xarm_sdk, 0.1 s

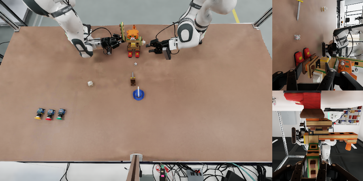R 125 -94 153, 2 98 22, -100 3 -2, 32. L 202 103 139, -14 -90 -41, -7 -41 91, 61. Camera 826 28 928, -33 -2 -94, 0 100 -2
right.set_servo_cartesian([124.8, -93.6, 152.8, -4.6, 77.5, 84.1])
right.set_gripper_position(302)
left.set_servo_cartesian([201.6, 102.6, 138.7, 114.5, 0.0, -9.1])
left.set_gripper_position(585)

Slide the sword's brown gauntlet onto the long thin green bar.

right.set_servo_cartesian([125.0, -91.7, 152.1, -4.9, 77.7, 83.8])
right.set_gripper_position(0)
left.set_servo_cartesian([239.8, 80.7, 135.5, 126.4, -2.4, -6.9])
left.set_gripper_position(580)
